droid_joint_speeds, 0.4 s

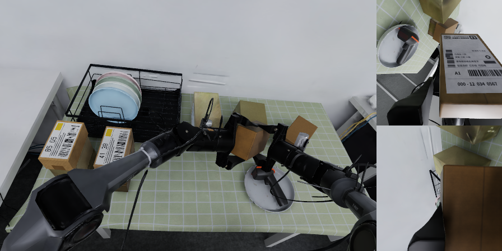R joints -27 81 -33 92 47 -10, 349 -300 227, 82 40 -42, -53 22 -82, 78. L joints -49 126 -106 -74 27 -38, 323 -255 254, 17 -91 -37, 53 -23 82, 99. Camera 0 4 765, 60 -16 -79, -12 -99 11

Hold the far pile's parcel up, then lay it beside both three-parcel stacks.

[0.00, 0.00, 0.00, 0.00, 0.00, 0.00, 0.62, 0.00, 0.08, -0.13, 0.08, 0.03, -0.10, 0.41]
